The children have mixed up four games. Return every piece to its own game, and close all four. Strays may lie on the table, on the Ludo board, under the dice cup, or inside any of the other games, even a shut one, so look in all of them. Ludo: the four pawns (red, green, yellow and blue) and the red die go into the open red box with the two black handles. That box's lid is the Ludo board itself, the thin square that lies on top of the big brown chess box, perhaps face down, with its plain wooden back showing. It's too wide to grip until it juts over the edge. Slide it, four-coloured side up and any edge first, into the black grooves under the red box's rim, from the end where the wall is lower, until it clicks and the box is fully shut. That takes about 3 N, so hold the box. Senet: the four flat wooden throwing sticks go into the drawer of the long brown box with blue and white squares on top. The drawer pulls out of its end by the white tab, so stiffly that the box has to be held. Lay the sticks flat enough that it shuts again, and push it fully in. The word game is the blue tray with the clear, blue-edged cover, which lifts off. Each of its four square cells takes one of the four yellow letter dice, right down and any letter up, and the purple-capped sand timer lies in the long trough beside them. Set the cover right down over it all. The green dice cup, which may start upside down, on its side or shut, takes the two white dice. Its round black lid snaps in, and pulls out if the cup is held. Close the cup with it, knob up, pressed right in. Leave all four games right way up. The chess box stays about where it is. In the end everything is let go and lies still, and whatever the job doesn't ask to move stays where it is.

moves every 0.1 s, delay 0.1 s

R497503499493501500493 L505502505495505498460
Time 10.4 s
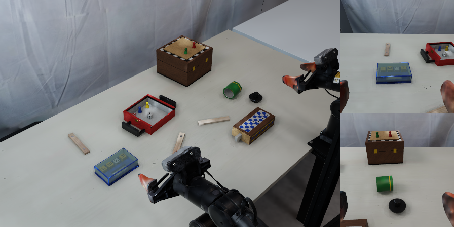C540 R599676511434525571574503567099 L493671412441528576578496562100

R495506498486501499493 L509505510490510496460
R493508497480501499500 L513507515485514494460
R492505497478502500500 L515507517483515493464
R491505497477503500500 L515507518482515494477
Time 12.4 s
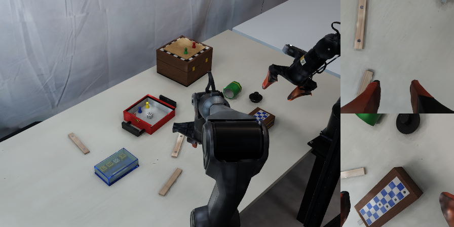C540 R586690503458587524590544499093 L524688446502593536597507477031

R492506497488509497500 L522511522490514501500
R492506497488510496500 L525512524490515501500
R492505497488510496500 L526512524491514500500
R493505497489510496500 L528513526492514500500
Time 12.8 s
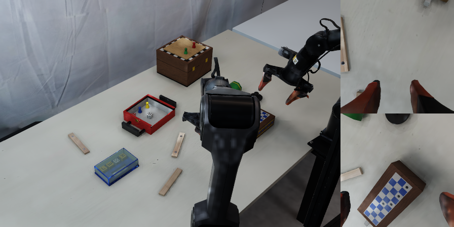C540 R584692502463592517590539483093 L531692455505597526592506461031

R493506496489510496500 L529513527492514500500
R492506496489510496500 L531514529492515500500
R492507496489511495500 L531514529493515500500
R492507497489511495500 L531514528494515500500
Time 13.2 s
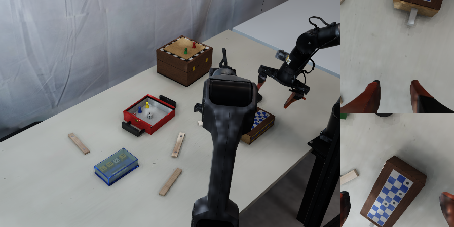C540 R581694501469595509589532468093 L540696465508598518584503447031

R493506497490511495500 L529513526495514500500
R495504497492508496500 L522510518496510499500
R494505497492509496500 L519509514496508499500
R494506496491509496500 L518508512497507499500
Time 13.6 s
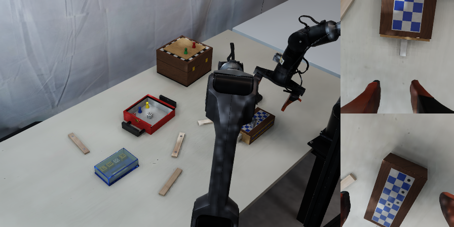C540 R579695501474597503586525456093 L547699474509599514576502436031

R494506496491510495500 L517508511497507499500
R495504497493508496500 L515506507497506499500
R494505496492509495500 L510504502498504499500
R494506496492510495500 L507503499
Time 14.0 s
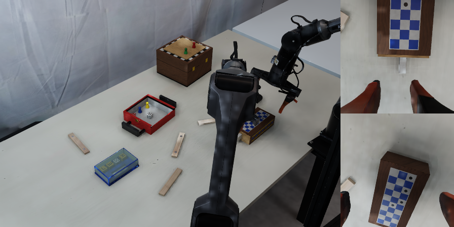C540 R577697501477597499582519447093 L551701478510599512572501431031

R493507496491511494500 L505502498
R495505497493508496500 L505502497
R495504497493508495500 L505502497
R495505496493509495500 L505502497
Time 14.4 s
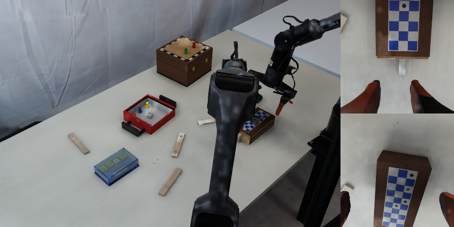C540 R575699500482598494577510436093 L551701478511599512572501430031

R494506496492511494500 L504502498
R496504496494508496500 L503501499
R498502497496504497500
R499501497
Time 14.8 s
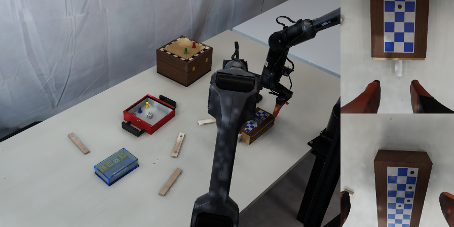C540 R573700500485598489570503429093 L553702478511599510571499430031

R499500498
R499500498
R499500498
hold
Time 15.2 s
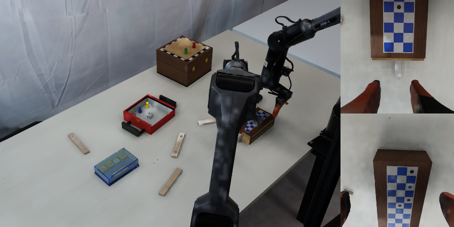C540 R573700500486598489570502429093 L553702478511599510571499430031

hold
hold
hold
hold
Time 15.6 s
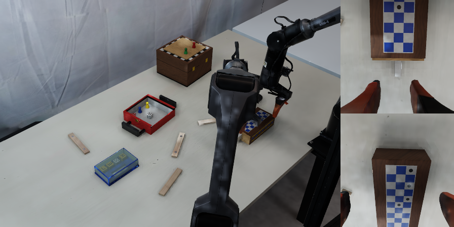C540 R573700499487598488570500429093 L553702478511599510571499430031

R501510499 L502509500
R502519499 L504517500
R503518499 L503516500
R502518499 L503517501
R501517498 L502517502
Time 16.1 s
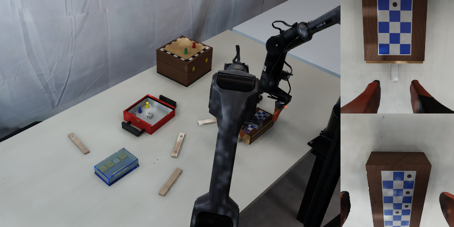C540 R574704499488598487569499428093 L554706477511599509571498429031

R501518498 L502517502
R501516499 L501515501
R501513499 L501512501
R501512499 L501510502
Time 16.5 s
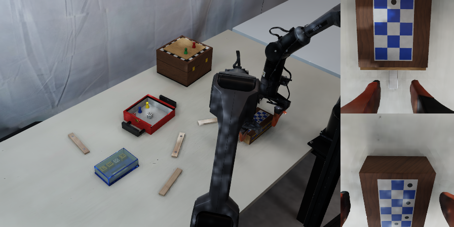C540 R573709498487598487569499428093 L554710478511599509571498430031

R501511499 L501510502
R501511499 L500511501
R501511499 L500511501
R502509500 L500508501
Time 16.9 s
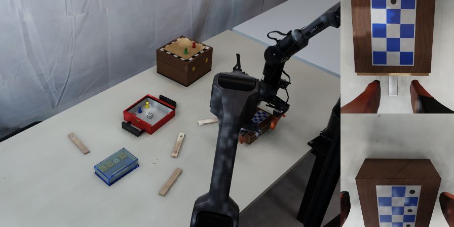C540 R573712498487598487569499428093 L555713478511599509571498430031

R502506500 L500505501
R503504500 L500503500
R503503500
R503503500
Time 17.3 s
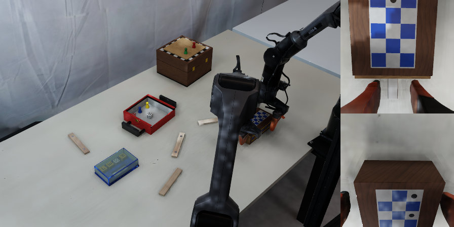C540 R573713498487598487569499428093 L555714478511599509571498430031

R503503500
R502502500
hold
hold
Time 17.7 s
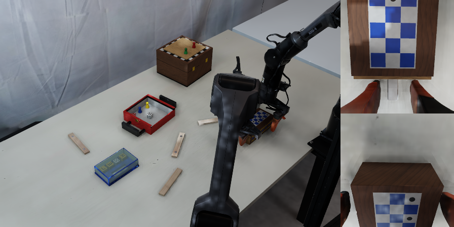C540 R573713498487598487570500429093 L555715478511599509571499430031

hold
hold
R500500500500500500465 L500499500499500500470
R500500500500500500465 L500499500499500500470
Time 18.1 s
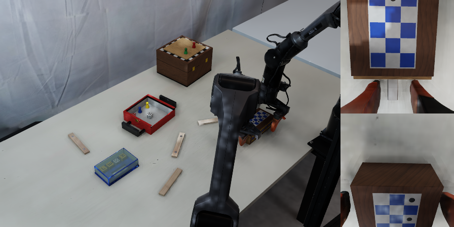C540 R573714498487598487570500429086 L555715478511599510571499430023

R500500500500500500479 L500499500500500500484
R500500500500500500489 L500499500500500500491
R500500500500500500489 L500499500500500500491
R500500500500500500489 L500499500500500500491
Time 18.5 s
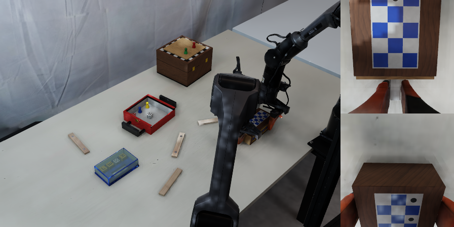C540 R573714498487598487570500428070 L555715478511599510571499430010

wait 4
L492500493
L483500486
L477501477499500500491
L474501473
L473501472
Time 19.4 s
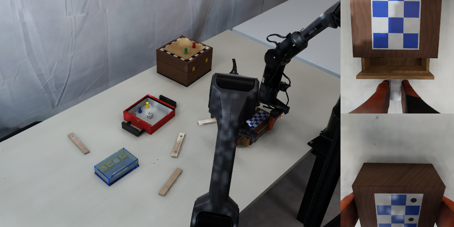C540 R573714497487598487570500429070 L551715474511599510572499430010

L472501472
L472500472
L473500473
L480500480
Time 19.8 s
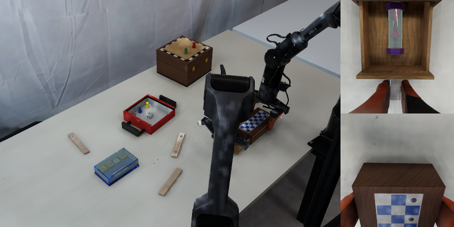C540 R573714497487598487570500428070 L543715466512599510571499430010

L483500482
L484500484
L487500486
L488500487
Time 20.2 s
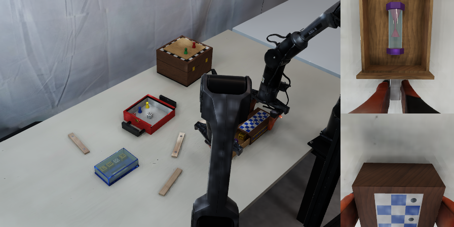C540 R573714497487598487570500428070 L538715461512599510571499430010

L489500488
L489500488
L492500491
L492500491
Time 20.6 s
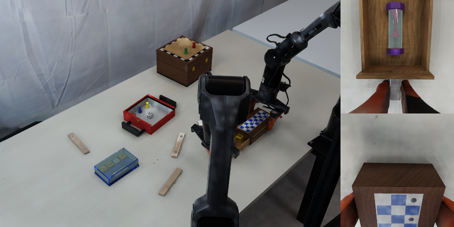C540 R573714497487598487570500428070 L536715459512599510571499430010

L491500490
L490500489
L491500490
L493500492
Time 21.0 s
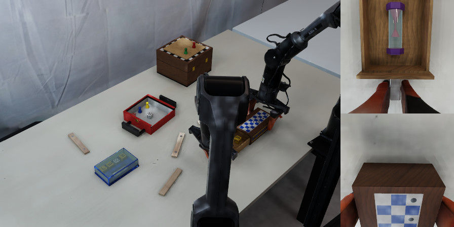C540 R573714497487598487570500428070 L534715457512599510571499430010

L495500494
L496500495
L496500495
L496500495
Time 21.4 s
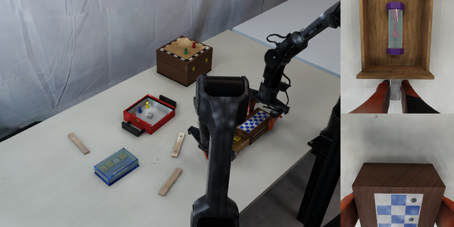C540 R573714497487598487570500428070 L533715457512599510571499430010

L497500496
L499500497
hold
hold
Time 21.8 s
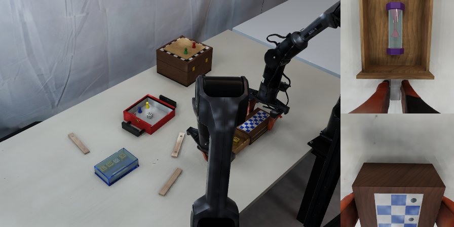C540 R573714497487598487570500428070 L533715456512599510571499430010

R500500500500500500521 L500500499500500501517
R500500500500500500521 L500500500500500501517
R500500500500501499514 L500500500500500501513
hold
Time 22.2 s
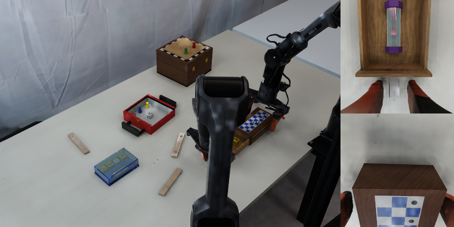C540 R573714497487598487571500429088 L532715455511599509571499430025

L500499502
L500499502
L500499502
L500499502
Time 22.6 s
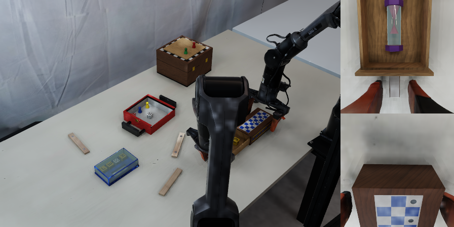C540 R573714497487598487570500428089 L532715455511599509571499429026

L501499502
L501499502
L501499502
hold
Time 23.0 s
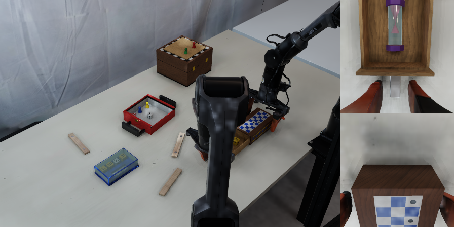C540 R573714497488598487569499428089 L532715455511599509571499430026

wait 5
R501487501 L500488500
R502473502 L500475499
R502460501 L499464498
R504455501500499500500 L498459497
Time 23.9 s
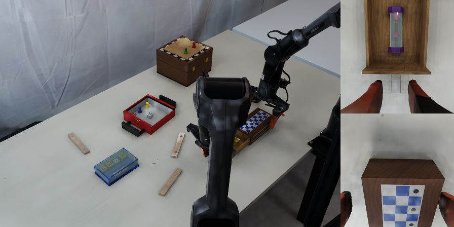C540 R572709498487598488570501429089 L532710456511599511571500430026

R503462503502492500485 L491460496
R502471505504485500485 L485462495500499501500
R501482506505482500493 L472472495500498502540
R500487505506481501500 L462480495501498503540
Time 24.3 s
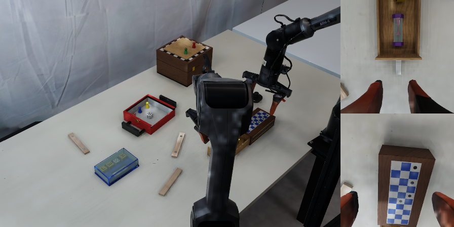C540 R572698499487599489576503435076 L530696456510599511571501429033

R500490504505483501500 L458487495501498504540
R499492504505483501500 L456492494500499504532
R498492504505483500500 L455494494499500504520
R498493505505483500500 L455496495499500504507
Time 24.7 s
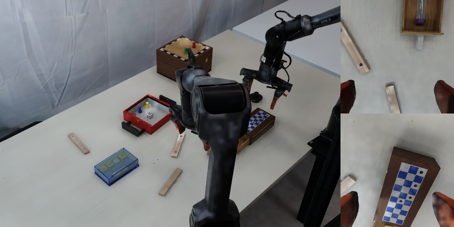C540 R572696501488599493587507450075 L517692455506599513573504432088

R499493505504483500500 L455498495498500504500
R499495505504483499500 L455502494497500503500
R499495504504483499500 L455505494496500502500
R499496504504483498500 L455508493495500502500
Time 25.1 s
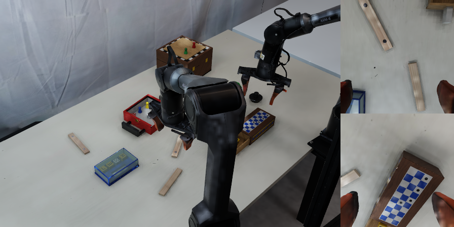C540 R571694503488599496594510467075 L502690454502599513573508433092

R499497504504483498500 L455509493494501502500
R500497505504483498500 L456510493494501502500
R500497505504483498500 L456512493494501501500
R499497505504482497500 L456513493494502500500
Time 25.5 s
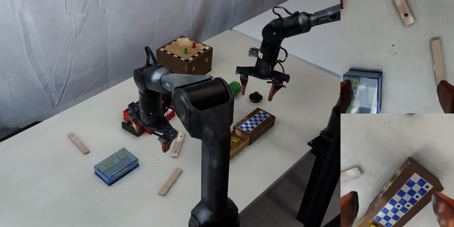C540 R571693505489599499598510484075 L488691453498600509573507432092

R499498505503483497500 L457514492494502500500
R499498505503483497500 L460516492494502500500
R500498504503485497500 L465517493494502499500
R500498503503487497500 L471517493494502499500
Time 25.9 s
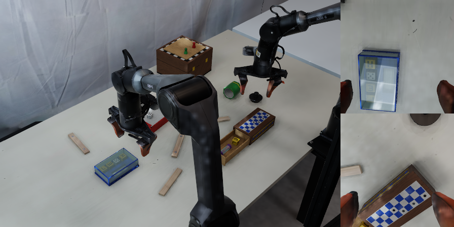C540 R570692507491600501600509502075 L474694452497600505572505431092

R500499503502489497500 L476515494495502498500
R500499502501491498500 L482513494496502498500
R500499502501491498500 L486511494497502498500
R501499502501491498500 L489511494497502499500
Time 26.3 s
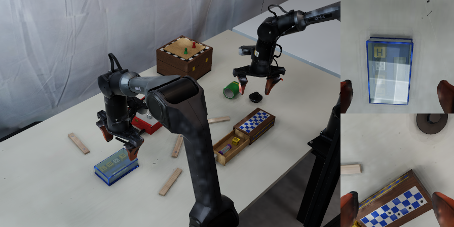C540 R570692508493600503599507514075 L467697452497600501571503430092

R501499502502491498500 L490510495497501499500
R501499502502492498500 L490510495497501498500
R500499502501492498500 L490510495497501498500
R500499503501492498500 L491511495497501498500
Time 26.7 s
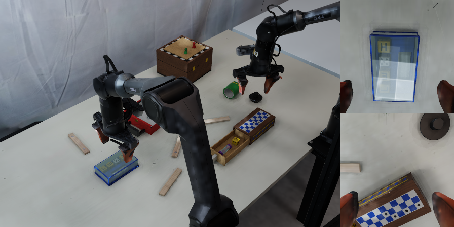C540 R570692509494600504597505522075 L463699451497600500570502429092

R501499502501493498500 L493510495497501498500
R502499501501495498500 L495508495497500498500
R502499500500497499500 L497507495
L499506496
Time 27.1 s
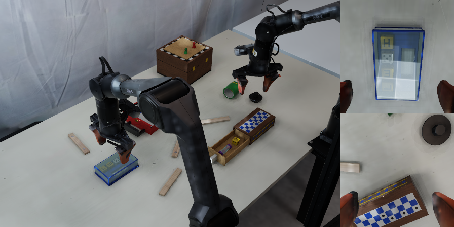C540 R570692510495600505596504527075 L461700451498600499570501429092

L499506496
L499506496
L499506496
L500505496
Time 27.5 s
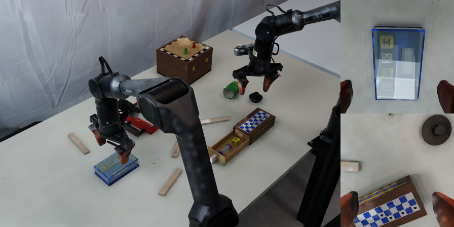C540 R570692510495600505596503529075 L461701451498600498570500429092

L500503497
L500502499
hold
R498499503502493498500
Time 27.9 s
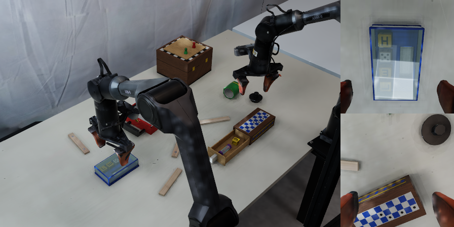C540 R570692510495600505596503529075 L461701450499600497570499429092

R496498506503485497500
R495499509505479495500
R496500510505477494500
R496501510505476493500
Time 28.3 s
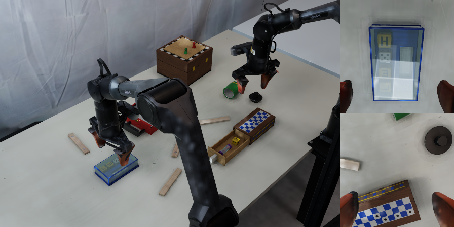C540 R569691512497600507590500543075 L461701450499600497570499429092

R497501510505476493500
R496501510505476493500
R496501511504476493500
R496501511504476492500
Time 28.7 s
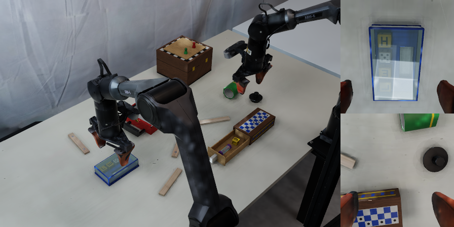C540 R568691516501599511575492565075 L461701450499600497570499429092

R496501511504476492500
R496501511504476492500
R496501511504476492500
R496502511504477491500
